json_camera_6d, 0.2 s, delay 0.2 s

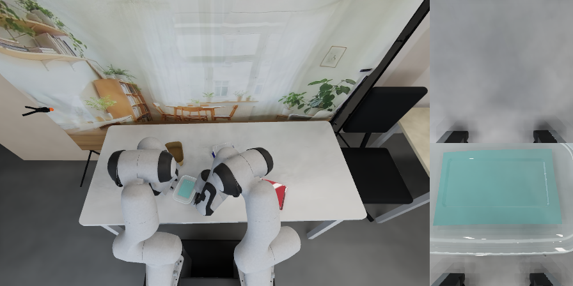R -93 291 1307, -22 48 85, 36 -77 52, 48. L -248 245 1342, 24 62 75, 36 -78 52, 47. Camera 1255, -1 -57 -82
{"right": {"position": [-0.093, 0.291, 1.307], "rotation": [-0.907, -0.420, 0.004, 0.360, -0.771, 0.525], "gripper": 0.048}, "left": {"position": [-0.248, 0.245, 1.342], "rotation": [-0.901, -0.143, 0.410, 0.359, -0.775, 0.519], "gripper": 0.047}}

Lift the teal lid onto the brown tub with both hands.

{"right": {"position": [-0.108, 0.286, 1.310], "rotation": [-0.908, -0.420, 0.006, 0.360, -0.771, 0.525], "gripper": 0.050}, "left": {"position": [-0.234, 0.248, 1.337], "rotation": [-0.902, -0.142, 0.409, 0.358, -0.775, 0.520], "gripper": 0.048}}
